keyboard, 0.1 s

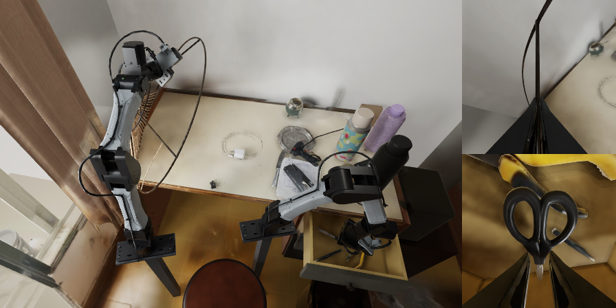R 455 1059 408, -15 98 12, -51 3 -86, 31. L -210 533 848, 43 26 86, 62 61 -50, 6. Camera 969, 0 78 63, 100 0 0

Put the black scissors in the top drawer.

R> f3 x7 L> x6
